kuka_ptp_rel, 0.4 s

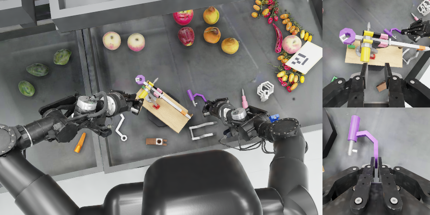R joints 43 -15 -14 46 94 0 3, 392 -206 49, 46 25 -85, 41 -91 -5, 8. L joints -80 39 13 -99 -113 20 -9, 374 91 293, 30 -52 -80, -62 -74 26, 31. Camera 95 30 1314, 23 -2 -97, -9 -100 0

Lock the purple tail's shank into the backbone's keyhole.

R: PTP_REL {A1 6.53, A2 -12.47, A3 -8.84, A4 30.73, A5 -22.78, A6 12.47, A7 24.19}
R: GRIP(0.0)
L: PTP_REL {A1 10.26, A2 17.17, A3 -4.13, A4 -1.73, A5 -13.60, A6 -3.74, A7 28.30}
L: GRIP(30.5)
